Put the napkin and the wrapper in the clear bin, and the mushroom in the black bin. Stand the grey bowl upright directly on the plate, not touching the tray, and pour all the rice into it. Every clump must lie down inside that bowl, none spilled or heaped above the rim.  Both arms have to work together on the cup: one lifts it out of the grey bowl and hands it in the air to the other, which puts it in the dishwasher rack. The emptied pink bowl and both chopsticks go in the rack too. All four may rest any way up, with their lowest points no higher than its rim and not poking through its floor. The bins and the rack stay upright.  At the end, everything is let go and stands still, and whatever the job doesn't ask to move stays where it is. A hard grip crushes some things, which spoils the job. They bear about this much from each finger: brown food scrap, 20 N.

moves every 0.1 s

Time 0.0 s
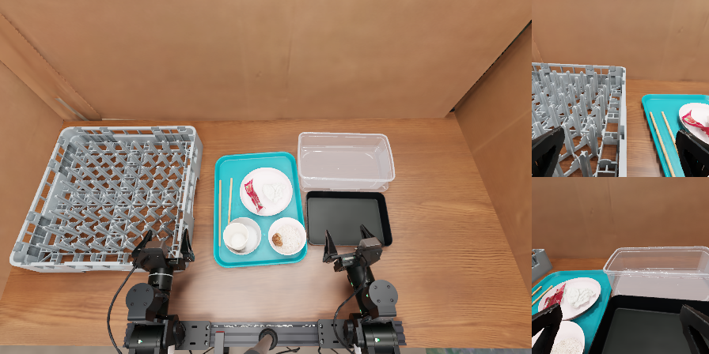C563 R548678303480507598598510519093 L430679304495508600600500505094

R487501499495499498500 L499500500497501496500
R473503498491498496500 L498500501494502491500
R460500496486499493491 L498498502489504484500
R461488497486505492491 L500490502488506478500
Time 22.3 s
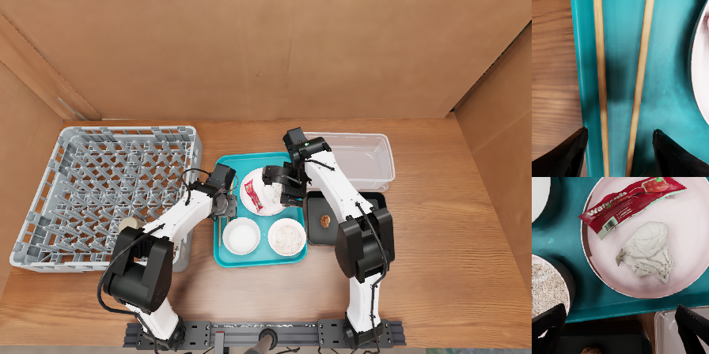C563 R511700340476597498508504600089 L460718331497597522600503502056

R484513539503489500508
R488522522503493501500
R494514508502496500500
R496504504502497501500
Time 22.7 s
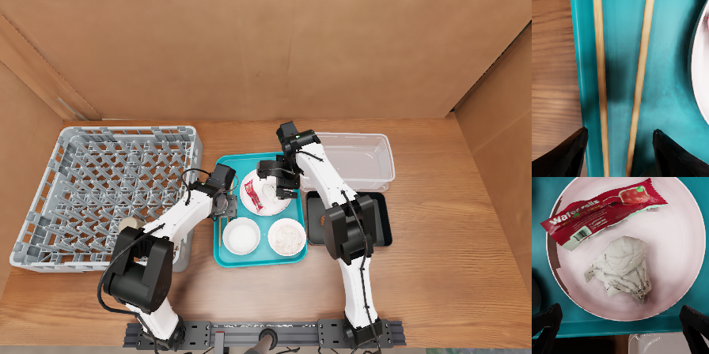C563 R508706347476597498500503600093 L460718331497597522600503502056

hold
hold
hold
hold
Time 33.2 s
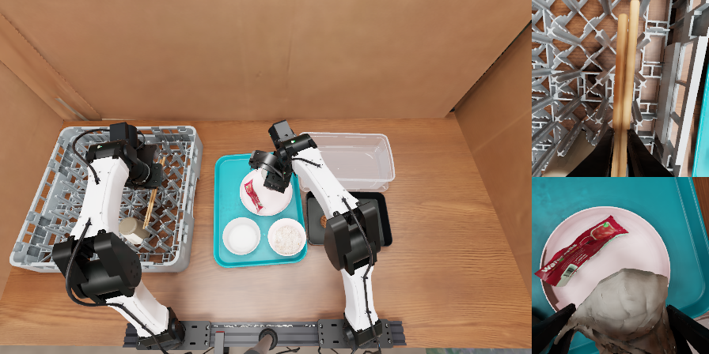C563 R501698351472595514531495595069 L411689343497598520600503501013

R526436523505540504490 L503501506500505499490
R536444524506541504490 L504501505500503499490
R552458525505542504490 L504502505
R561465525505542504490 L504502505
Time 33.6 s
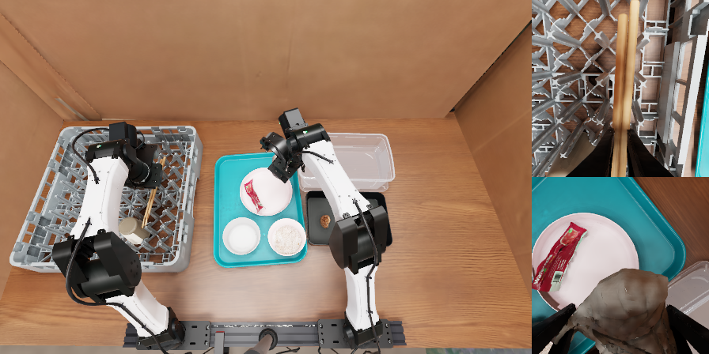C563 R511690358477595522564498576069 L411689343497598520600503499013

R565470524505542503490 L504501505
R566475522505541503490 L504502505
R566482519504540503490 L504502505
R566485519504540502490 L504502505
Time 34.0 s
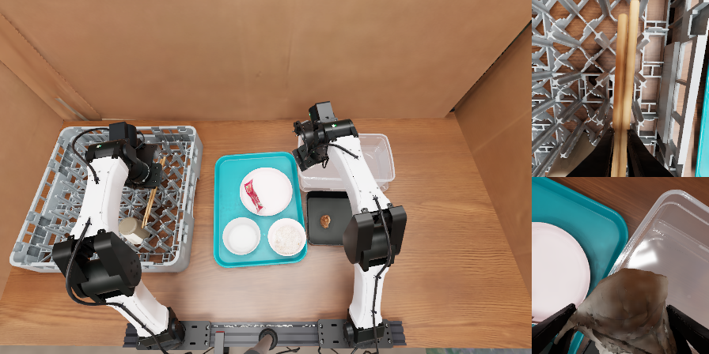C563 R532690365485594529589501545069 L411689343497598521600503499013

R561498519504536502490 L504502505
R554512521504532501490 L504502505
R540530515502523500490 L504502505
R528542512500516499490 L504502505
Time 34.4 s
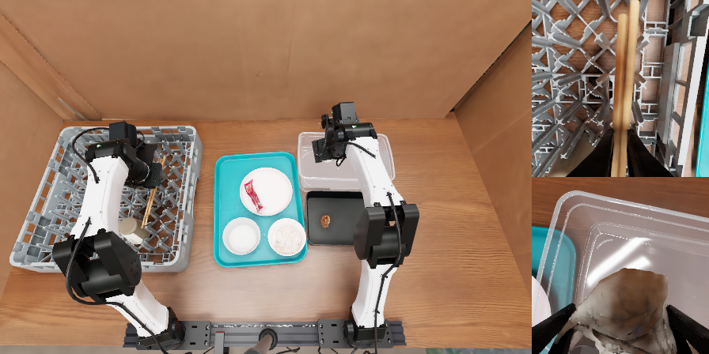C563 R547695372491592538598503517069 L411689344497598521600503499013

R517552508497510498490 L504502503
R513555507497506498490 L503501502
R512548507499505497490 L502500501
R513542506499504497490 L502500501
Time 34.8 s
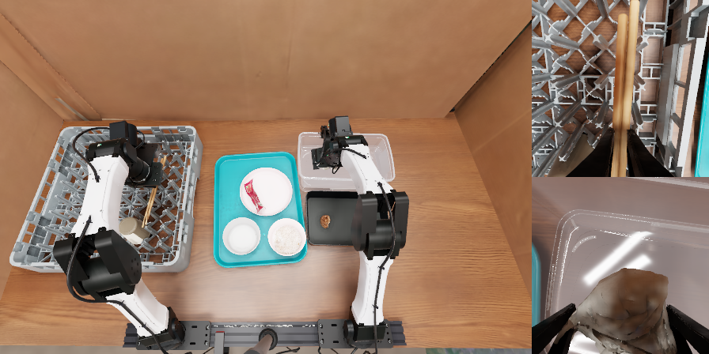C563 R548713375492593536599504513069 L411690344498598520600503499013

R512524503499503497490
R511510502500503497490
R509499502501503497490
R508496503502503497490
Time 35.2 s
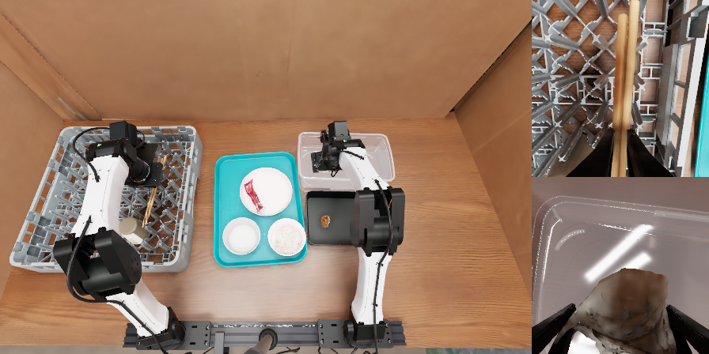C563 R549719375492593535599504513069 L411690344498598520600502499013

R508496502502503497490
R508496502502503497490
R508495502501503497490
R508494503502503497490
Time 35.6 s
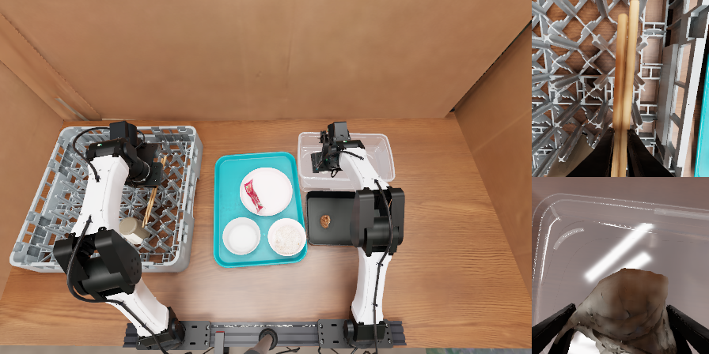C563 R549719375492594535599504513069 L411690344498598520600502499013

R508494503502502497490
R508494503502502497490
R508494503502502497490
R508494503502502497490
R508494503502502497490
R508494503502502497490
R507494502501502498490
R506494502
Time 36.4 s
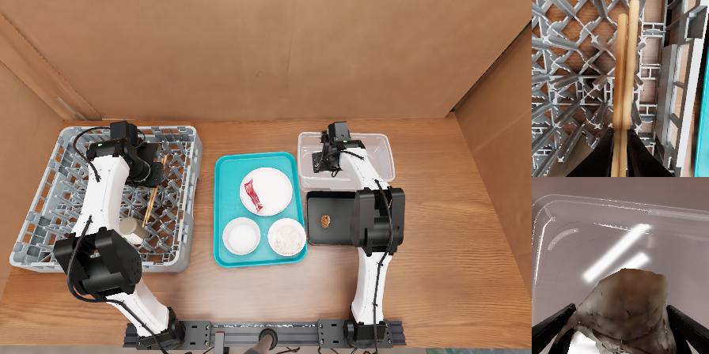C563 R550719375494594535599502512069 L412690344498598520600502498013

R504494502
R502494502
R501494502
R501494502
R501494502
R501494502
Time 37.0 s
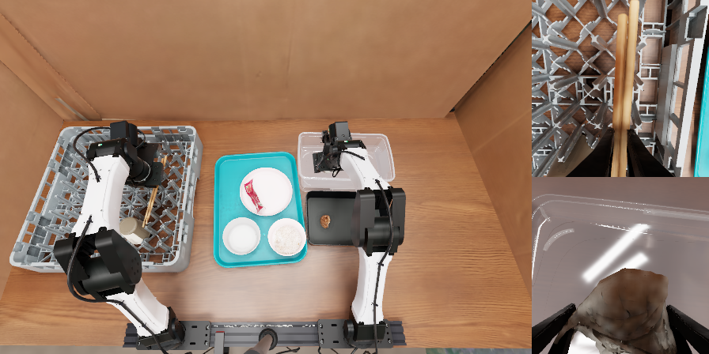C563 R551719375495594535599502511069 L412690344498598520600502498013

R500494502
R500494503
R500494503
R500494504
R500494503502500500520 L498513500496500500490
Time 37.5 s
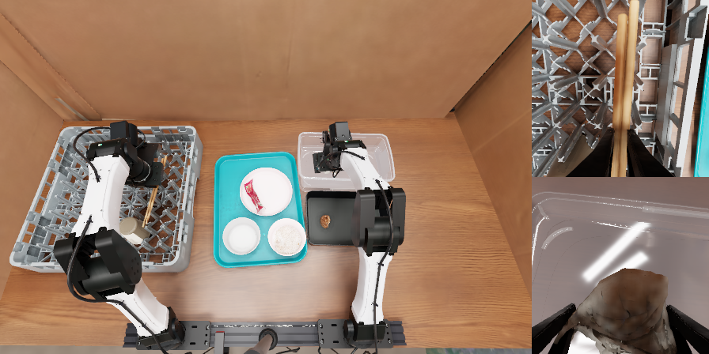C563 R551719374495594534599502511070 L412690344498598520600502498013

R500494503502500500520 L497526499492500500490
R499493503502500500517 L497538498489501500490
R499493503 L497542497489501500490
R499480500 L497537497491501501490
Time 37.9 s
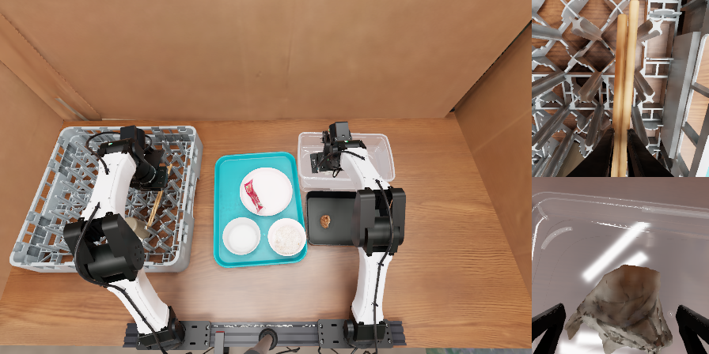C563 R551719374495594534599501511088 L412702344501600509600500498013

R499467497 L497533498492500502490
R499443494 L497531498493500503490
R499419496506500500500 L496532498493500503490
R495404497509500501500 L495522498495499503490
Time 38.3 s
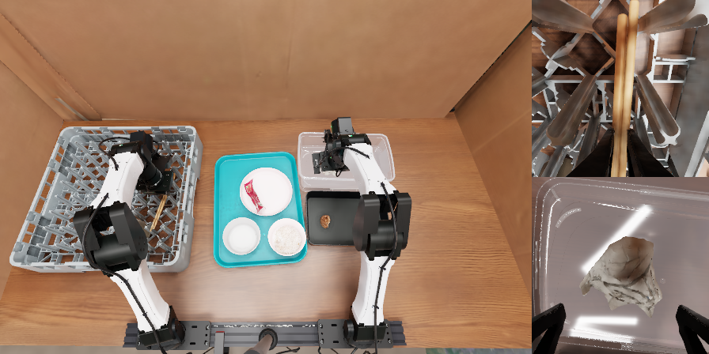C563 R552708369495596528599502510088 L412711344500600501600500497013

R490403496510499501500 L496513498497499503490
R470422491507497502500 L498506499499499502514
R451442488505495502500 L498505500500500501513
R430467486503492503500 L498505500500500501511
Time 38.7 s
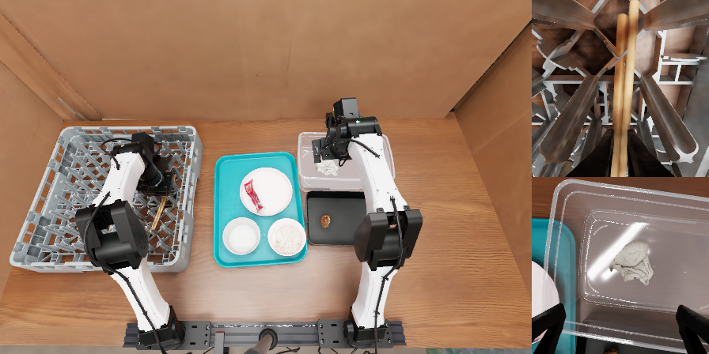C563 R544686365494595532599502513088 L411713343499600500600501497013

R419482485501491504500 L498505499499499501511
R421490482500492504500 L498490500503499501511
R425493482501493504500 L498475500506499501511
R429505474499493504488 L498448501511499501511
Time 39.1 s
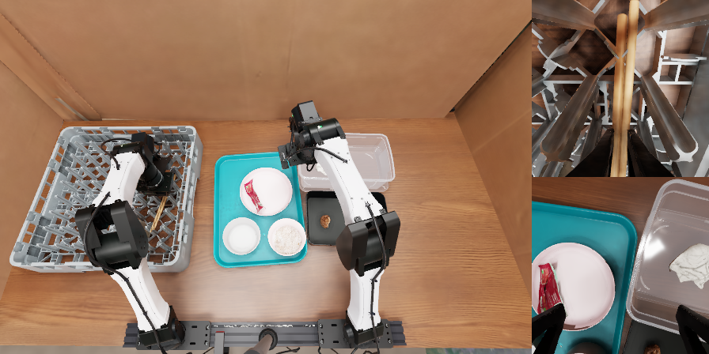C563 R518684360488595530597505524085 L411712343499600500600501497015

R432512468498493504488 L498422502516500501511
R440522458497493503479 L511413495520506502508
R448525450497493503485 L524417488522512502500
R455527452498494504481 L544448468515520503500
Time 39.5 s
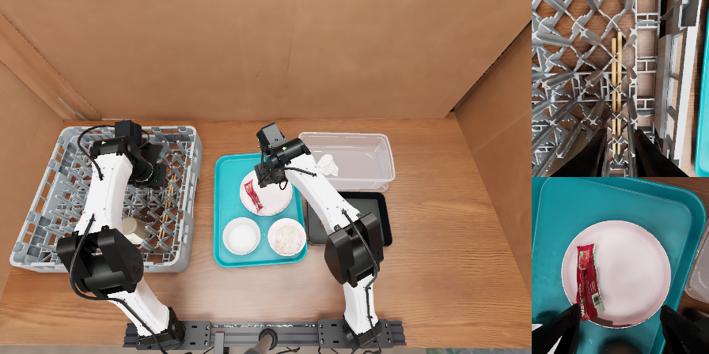C563 R499694348483595525594508532059 L416687342498598519600504491025

R459530456499494504487 L560479455508527503500
R470533473499496503493 L566500448503531504500
R480534485498498502500 L565504447502531505500
R489521494 L562501448504530506500
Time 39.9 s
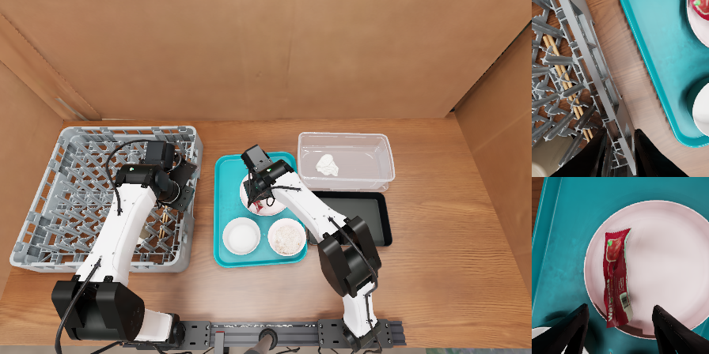C563 R490702341479594526593510536049 L440685326503597523590507458025

R495517494 L559499449505530507500
R496516492497499499500 L556501449506529507500
R496515493497499499500 L554504450506528508500
R496515492497499499500 L551509449506528508505
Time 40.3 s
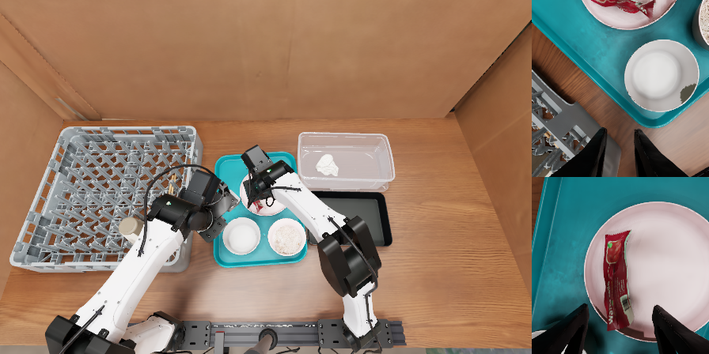C563 R490703342479594527593511535049 L464685308509596526568513428026

R496515492497498499500 L549512449506527508506
R496515492497498499500 L543522451506524508510
R496515492497498499500 L539530455506522507508
R496515492497498499500 L520538475504512506500
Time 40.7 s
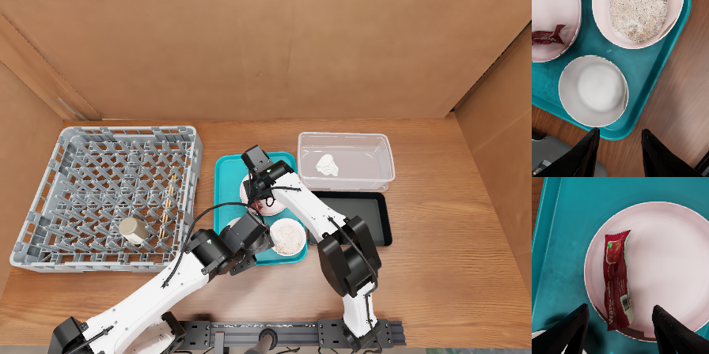C563 R490703342479594527593511535049 L483692291514595527538520410037

R496515492497498499500 L505542493503503505500
R496515492497498499500 L493532503502498504500
R496513493497498499500 L488521500501497505500
R496508495 L488510499501497504500
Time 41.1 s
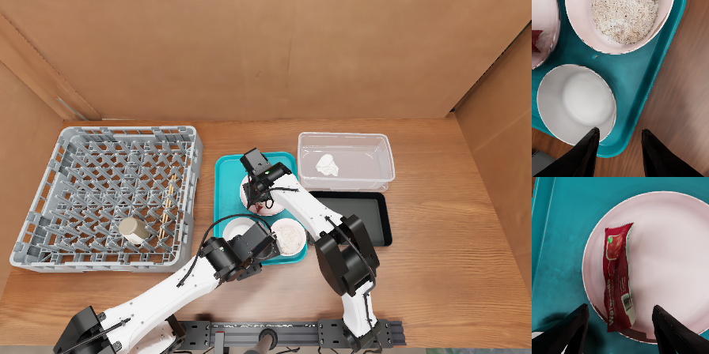C563 R489706340480595525593510536049 L485699291513595527535521409037

R498503498 L490506500502497503500
L490506500502497503500
L491506500501497502500
L491507499501497502500
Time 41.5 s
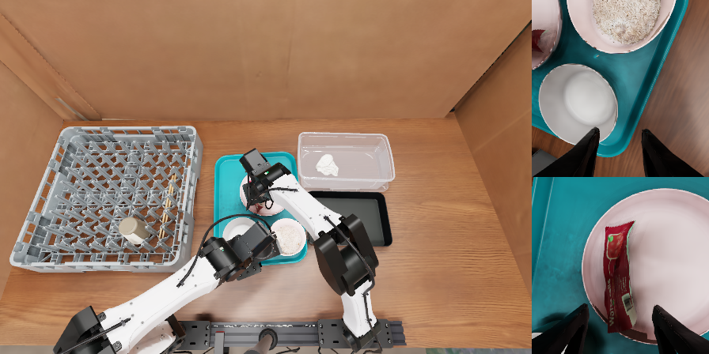C563 R489706340480595524593510536049 L485699291513595528535522409037

L491507499501497502500
L491506499501497502500
L491507499501497502500
L491507499501497502500
L491507499501497502500
L491507499501497502500
L491507499501497502500
L492504500501498502500
L495500501
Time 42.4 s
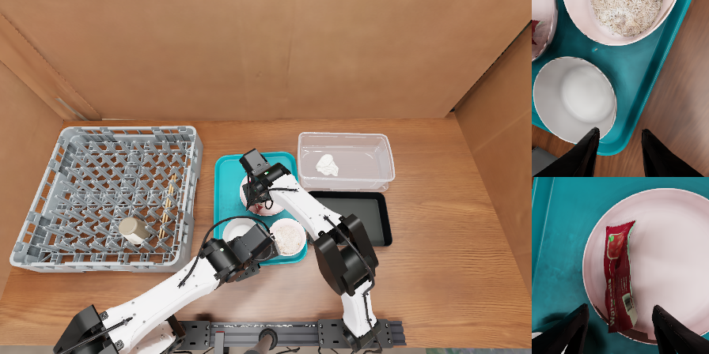C563 R489706340480595524593510536049 L483701291510595528536523409037

L497498501
L498498501
L498498501
L498498501
L498498501
L498498501
L498498501
L498499500
hold
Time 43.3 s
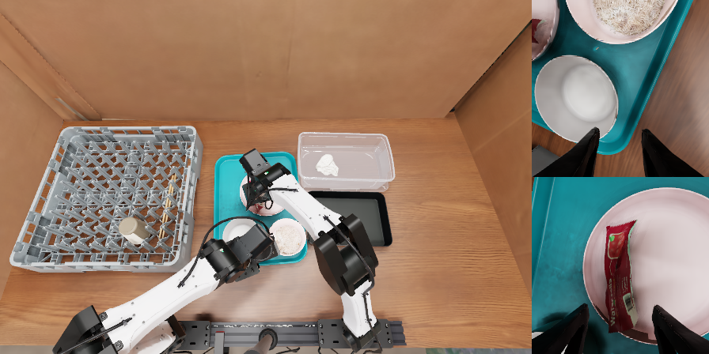C563 R489706340480595524593511536049 L483701291510595528536523410037

hold
hold
hold
R497511502 L500511505
R495522503 L499524509
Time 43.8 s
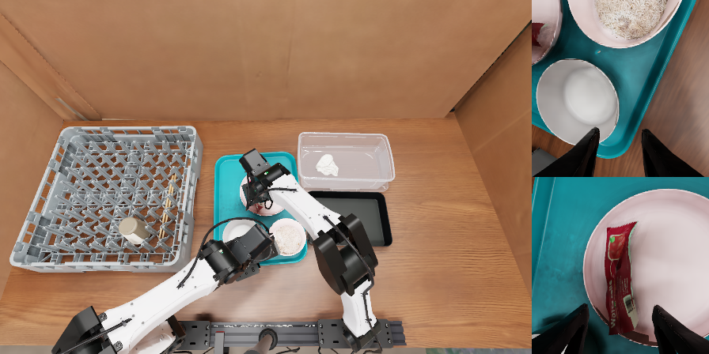C563 R488707341479595525593511536049 L484702292512594531537524410037

R494532505 L497535510
R496538503 L496543508497500504500
R497535503 L497542506496502504500
R497531503 L497539505496502504500
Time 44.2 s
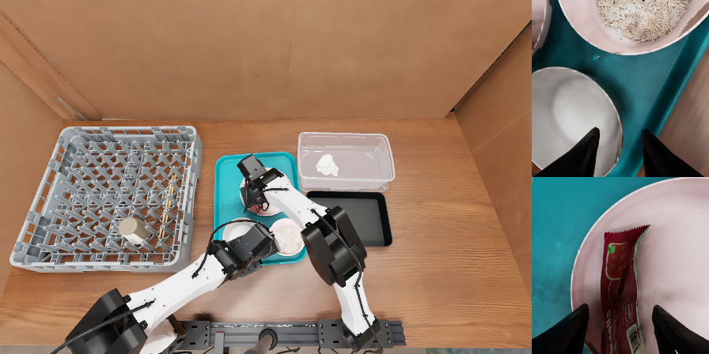C563 R486718343479595524592511537049 L484713296512594532539525411037

R499519502500500500495 L497526503497502503495
R501510500500500500495 L497516499497502503495
R502503499500500500492 L497509499497502502492
R501502500500500500492 L498507500498502502492
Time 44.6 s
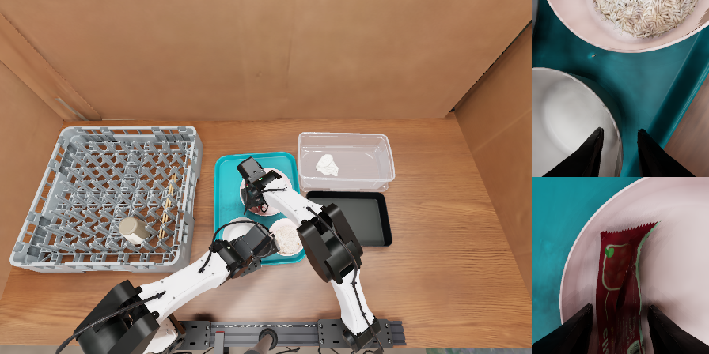C563 R485722343479595524592511537040 L484717296511594531539525411029

R501502500500500500492 L498507499498502502492
R501502500500500500492 L498508499497502502492
R501502500500500500492 L498508499497502502492
R501502500500501500492 L498508499497502502492
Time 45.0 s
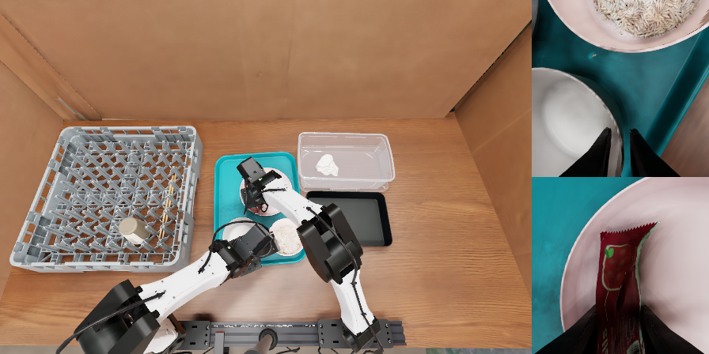C563 R485722343479595524592511537029 L484717296511594531539525411017

R501502500500500500492 L499508499498502502492
R502503499500500500492 L499508499498502502494
R502503499500500499492 L499506499498502501495
R502503499499500499492 L499505499498502501495
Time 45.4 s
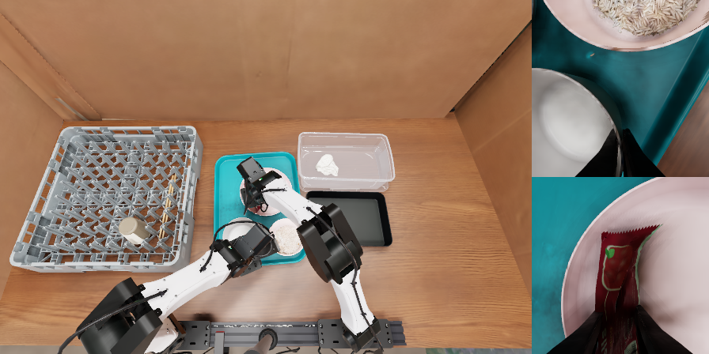C563 R485722343479594525592511537021 L484718297511595531538525411005

R501489501502500501492 L499505499498502501495
R499475503505500503492 L499505499
R500451507508500505495 L500492501
R501428511512500508506 L501479503
